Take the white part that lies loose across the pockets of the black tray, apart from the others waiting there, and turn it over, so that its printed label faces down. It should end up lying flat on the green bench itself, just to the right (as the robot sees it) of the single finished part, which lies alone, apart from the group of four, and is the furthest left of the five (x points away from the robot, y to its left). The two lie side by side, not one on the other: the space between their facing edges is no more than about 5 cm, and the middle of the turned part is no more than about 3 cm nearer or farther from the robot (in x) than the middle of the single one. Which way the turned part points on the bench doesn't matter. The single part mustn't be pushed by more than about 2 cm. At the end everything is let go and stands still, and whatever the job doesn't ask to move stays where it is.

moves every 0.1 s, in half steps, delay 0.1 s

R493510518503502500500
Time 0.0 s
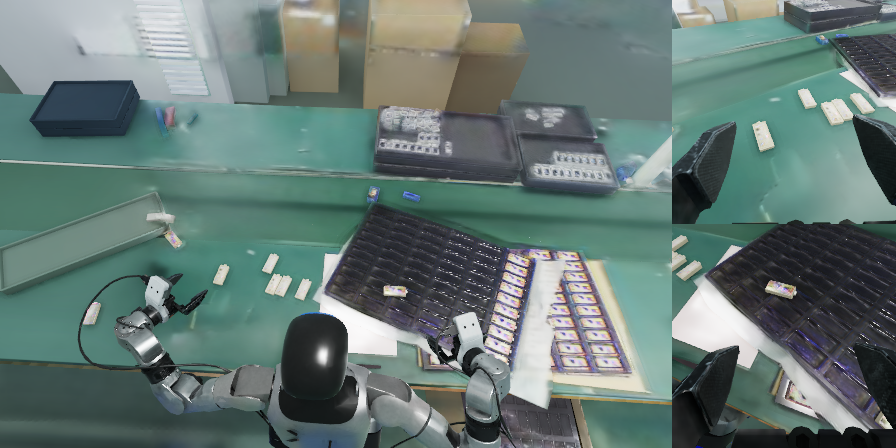C555 R567721331473561575595505530083e571715267 L414724364554527580583496445082e416732298

R483522535506504501500
R470536550506508501500
R466548555504514502500e506538538
R462552553502514503500e498524514
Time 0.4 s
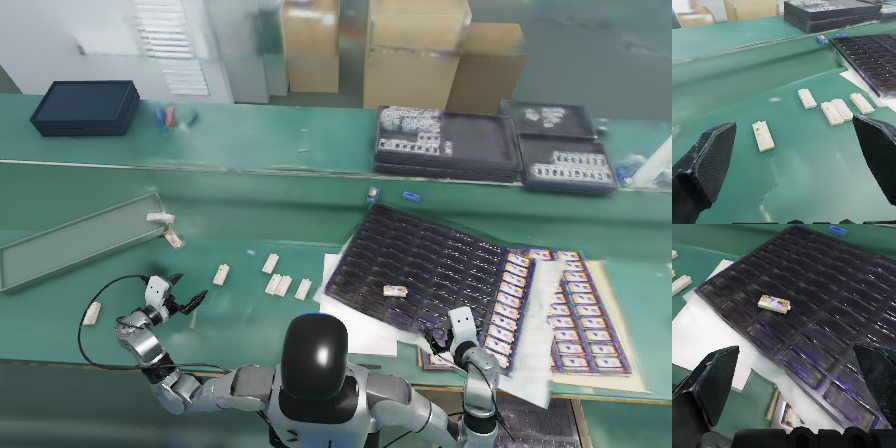C555 R566724338478555580597502525083e572720273 L414724364554527580583496445082e416732298

R457550557502514503500
R458542564506514501500
R458540564504514502500
R459540565500514500500e517480532
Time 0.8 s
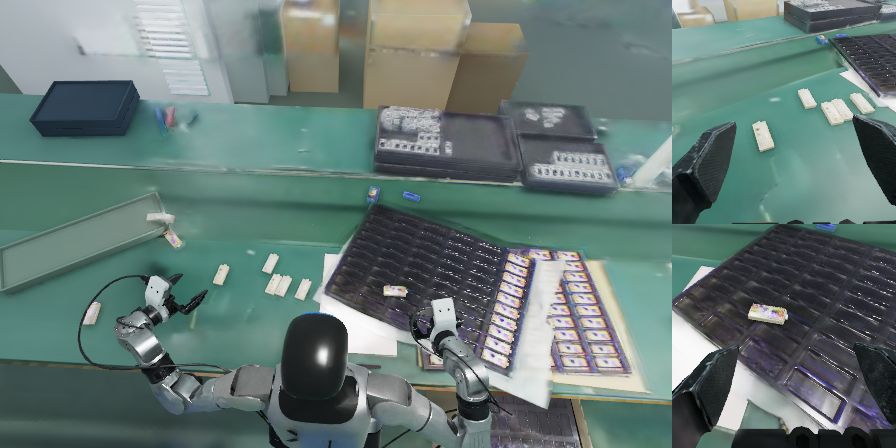C555 R561733349487554583599502514083e573723276 L414724364554527580583496445082e416732298

R459540565496514501500e522470546
R461542561494514502500
R463542557492516503500
R470542550488516501500
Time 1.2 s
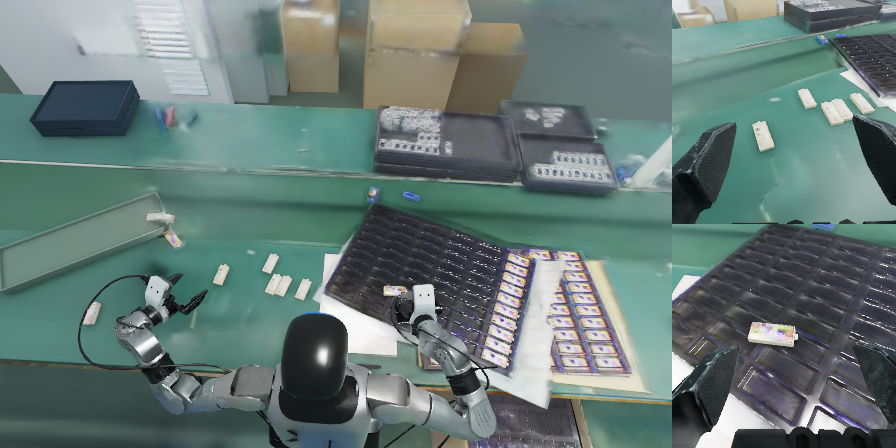C555 R554739361495554584600501506083e576720285 L414724364554527580583496445082e416732298

R475540541487514500500
R482538529487512500500
R486530521489508498500
R486522518492504499500
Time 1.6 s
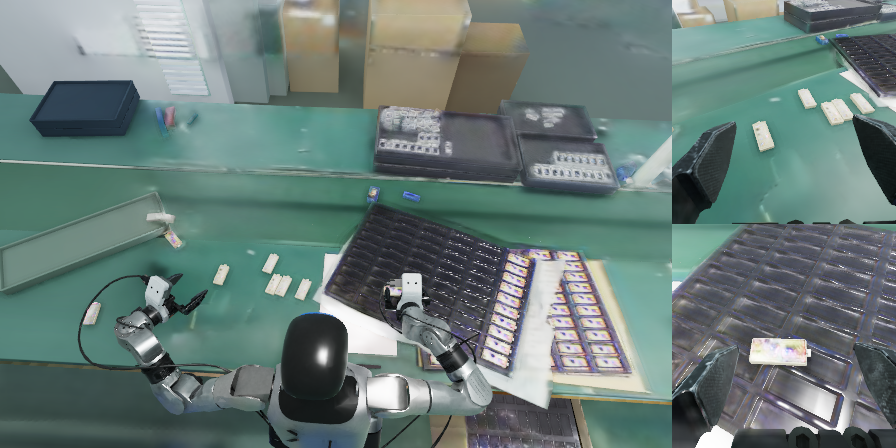C555 R551744368503559581600500497083e576720296 L414724364554527580583496445082e416732298

R489512516
R490508513
R491502512500500500500
R492496516
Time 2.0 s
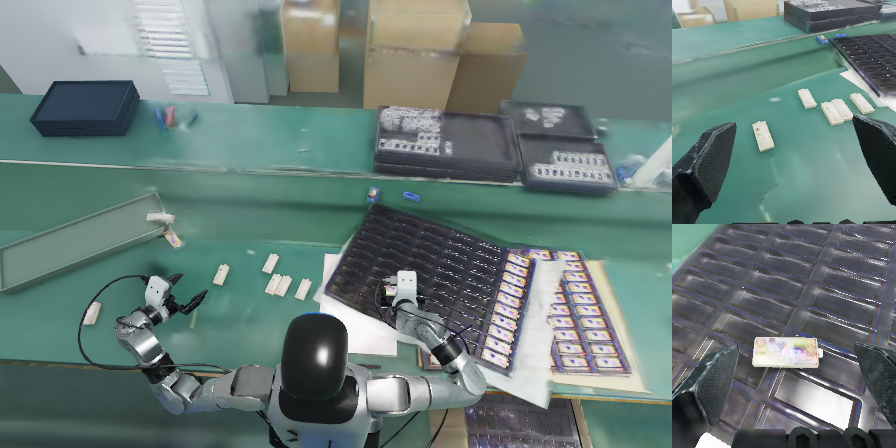C555 R549749371504563577600500494083e575722302 L414724364554527580583496445082e416732298

R492496516502500499500
R491496514
R492494513
R494490509
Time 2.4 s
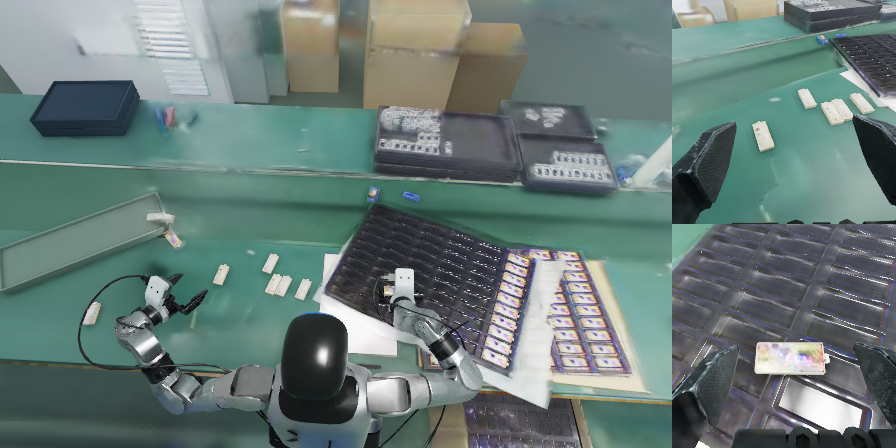C555 R548750372505564577600500493083e574723304 L414724364554527580583496445082e416732298

R496488508
R495486506
R495484506
R495484506
R495484506
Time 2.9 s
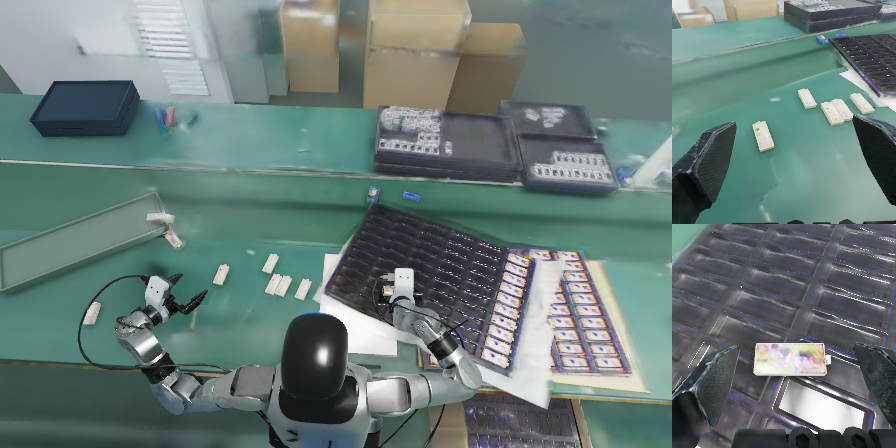C555 R548750373505564576600500493083e574723304 L414724364554527580583496445082e416732298

R495486504
R497490502
R497494502
hold
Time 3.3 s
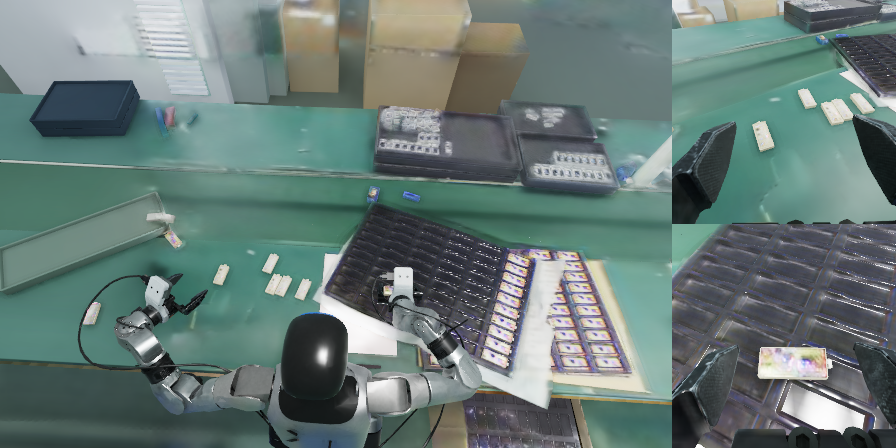C555 R548749373505563578600500494083e574723305 L414724364554527580583496445082e416732298

hold
hold
hold
R500514503499504498500
R499526506
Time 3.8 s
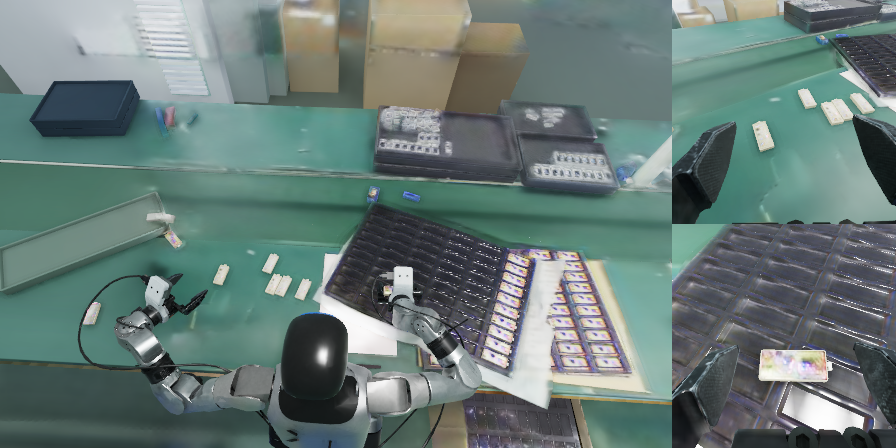C555 R548749374505562578600500494083e574724305 L414724364554527580583496445082e416732298

R499530506
R504528505499504498500
R501526502
R501520502
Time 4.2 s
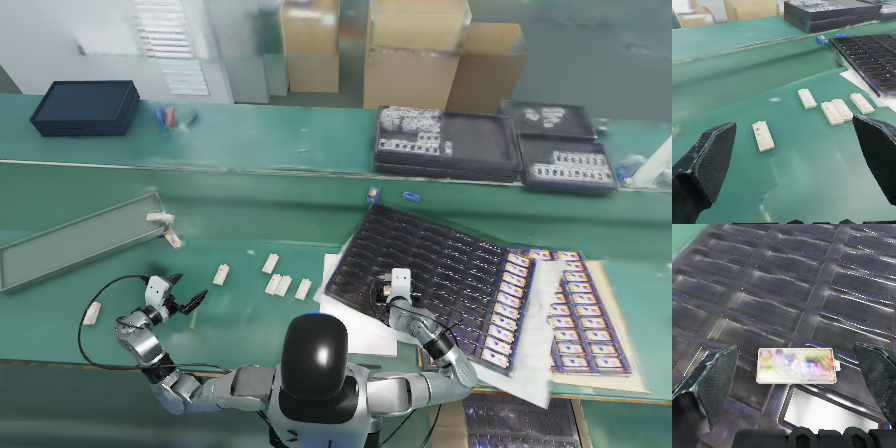C555 R547753374507563578600499492083e573727305 L414724364554527580583496445082e416732298

R501518502
R500516500e492520496
R500518500e491522494
R503512500
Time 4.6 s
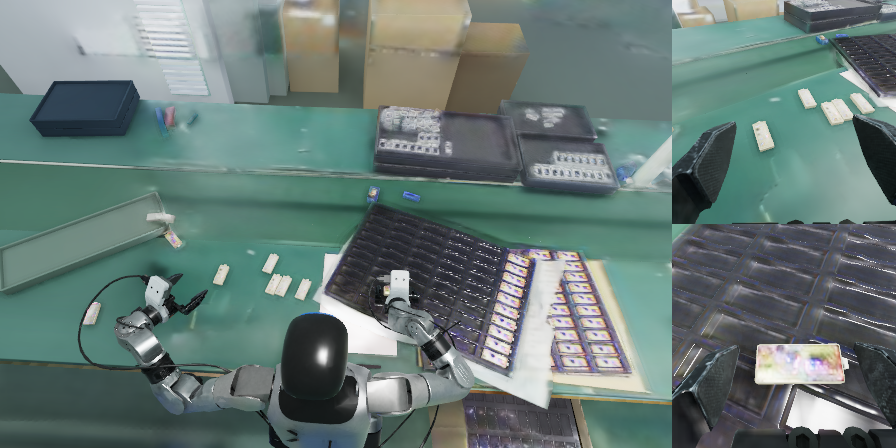C555 R547756375507563577600499492083e572729305 L414724364554527580583496445082e416732298

R506506501
R502508499
R499508498500500500460
R500504500501500502460
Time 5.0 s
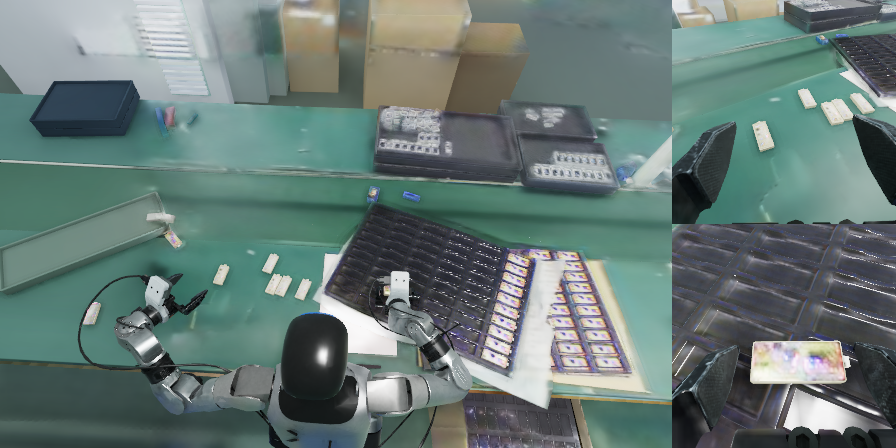C555 R548758375508563577600498491069e571731305 L414724364554527580583496445082e416732298

R499504498498500501460
R493504498500498503460
R493504498500498503460
R494502499500498503460
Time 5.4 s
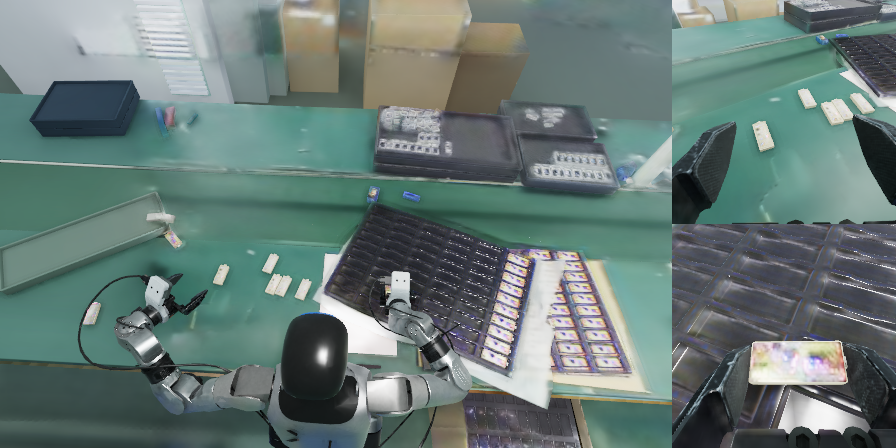C555 R548758375509562578599498490062e571731304 L414724364554527580583496445082e416732298

R493502498
R493502498
R494502499
R494502499
R494502499
R496502498
R496502498
R496502498
R497502500
hold
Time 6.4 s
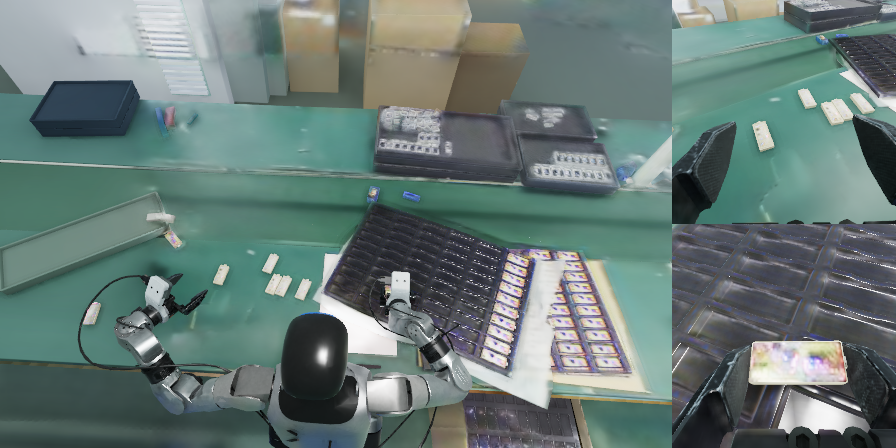C555 R548758375508562578600498490062e571731304 L414724364554527580583496445082e416732298

hold
hold
R496484498502498499490 L517496502499502498474
R492466499504494499490 L535492507499502498474
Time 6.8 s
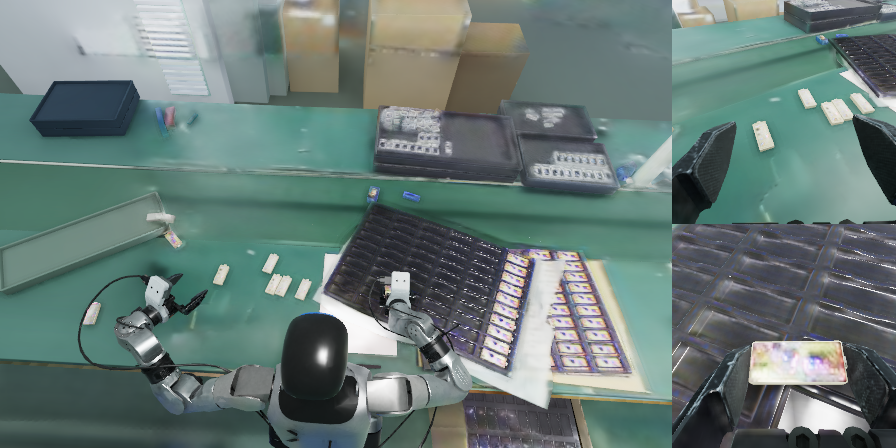C555 R548758375508562578600499491062e571731304 L414724364554527580584496445076e416732298

R490456500514484499490 L563486508496510491486
R499452506527480500490 L580482510494516485500e498494507
R513462510525488496490 L560488507495514486500e497490502
R510458513529486496490 L559488506492518483500
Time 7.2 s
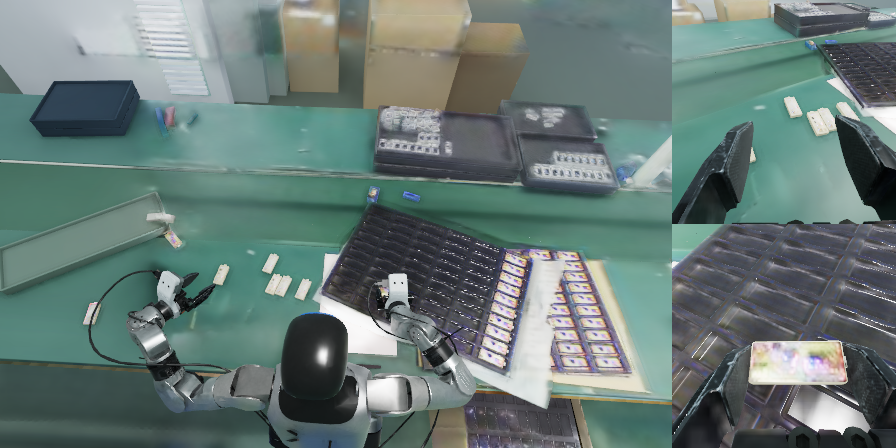C555 R543755373495559581600503504062e572729301 L424722365559527576581490442057e416732299

R507454512534480495490 L562486506492520479500
R504454509539476496490 L570484507489524476500
R501448512542474496490 L570486507488524477500
R498444514542474496490 L569486506488524477500
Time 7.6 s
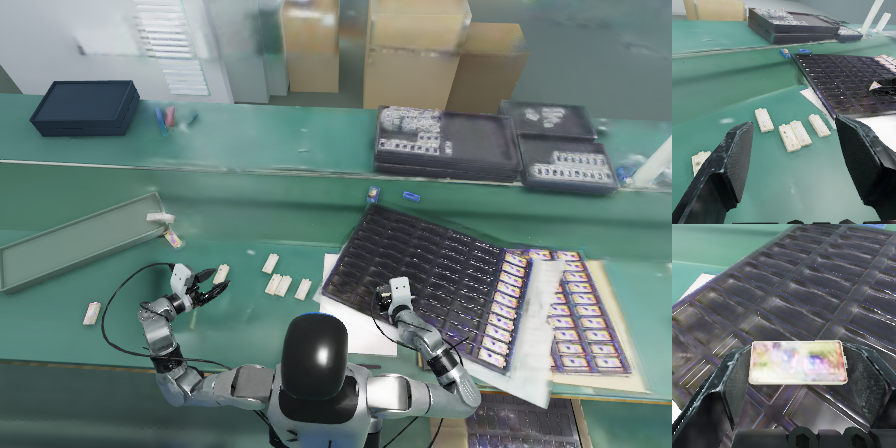C555 R541751373480546587598504521062e573729295 L434720367570522568572477434057e416731303

R496446511539474496490 L568488504488526477500
R496448511539474496490 L565488504486526475500
R493452508539474499490e490518487 L564490505485524474500
R490452507540474497490e488522494 L559490506485524474500
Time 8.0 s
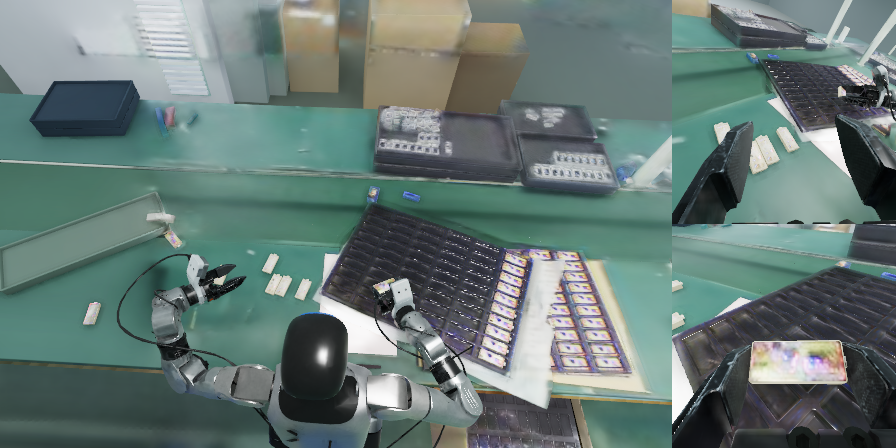C555 R536743374458525587590500543062e573730291 L447717368583514554555462426057e417731310

R489454506539474496490 L558492504486524475500e508500527
R486456505538474497490 L555492504486526475500e507498522
R482456503536474498490 L556488501488526471500
R478458501536474498490 L554482502491526472500
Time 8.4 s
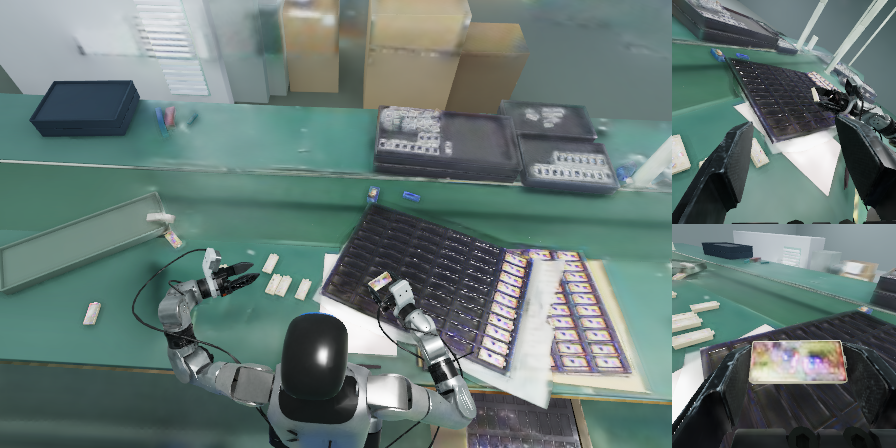C555 R532738374444509582582492557062e571734291 L456716369590507543541450423057e419731315

R477458500536474498490 L551484502490524473500
R474458499534472499490 L548486501488524474500
R473460500534472499490 L547486500488526474500e512498523
R472460499534472499490 L544486499489526476500e510496520
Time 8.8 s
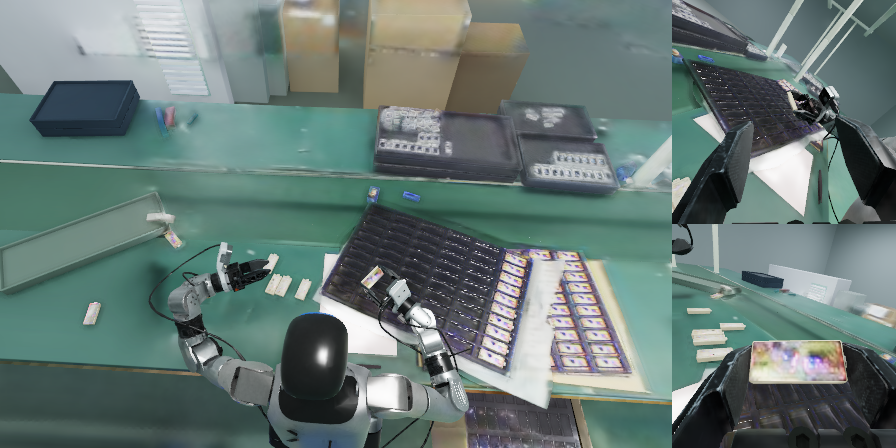C555 R526731373428493569569481570062e568737296 L464714370595495530521440423057e423733321

R469462498534474502490 L544484499491526474500
R468462497533474501490 L543480501491526472500
R465460496533472501490 L542482499490526473500
R462460496533472501490 L537482500490524473500
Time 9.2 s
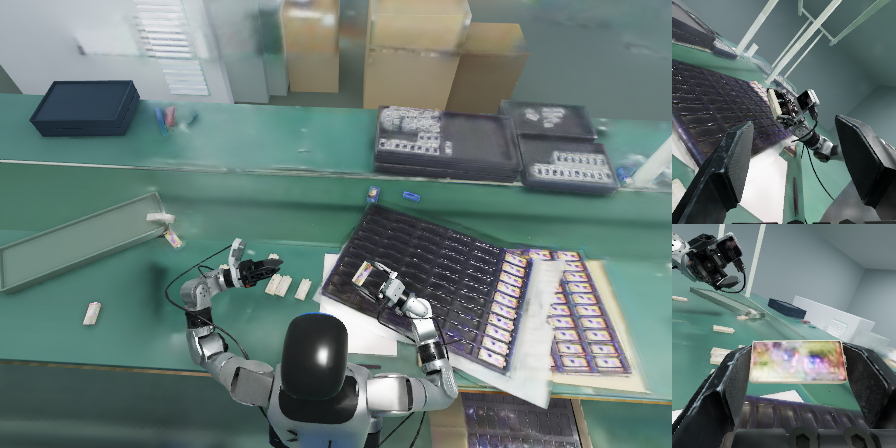C555 R518724372416480550554467578062e564740304 L472713370597482517501432426057e425734324

R460460497532472503490 L536484498490526473500
R458460497532474503490 L535484497492526473500e518498521
R458460497531474502490 L532484496492526473500e518498521
R455460496531474502490 L531482495492526473500
